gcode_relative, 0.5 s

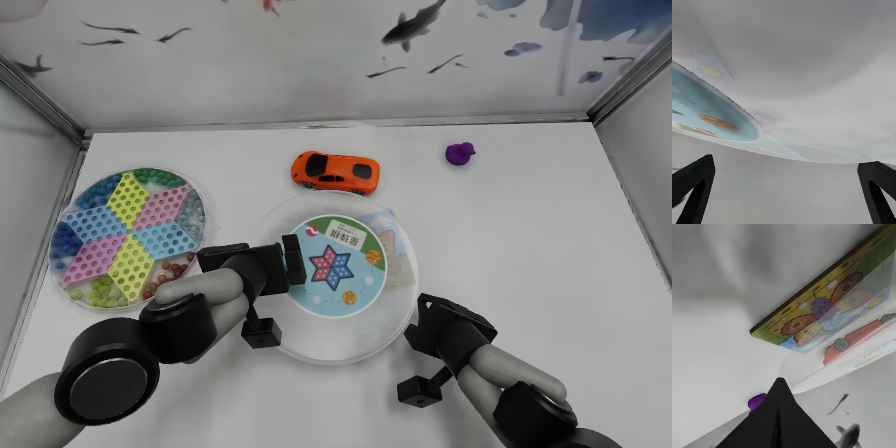R 424 -146 76, 66 17 -73, 27 86 43, 0. L 502 94 99, 64 -11 -76, -8 98 -20, 90. Camera 350 -4 551, 39 -2 -92, -1 -100 1

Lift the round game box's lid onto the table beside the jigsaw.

T1 G91 G1 X-4.2 Y-28.2 Z0.0 A0.0 B-0.2 C-1.3 S0.0
T2 G91 G1 X0.3 Y-30.2 Z-0.7 A0.4 B-0.2 C-1.4 S89.3
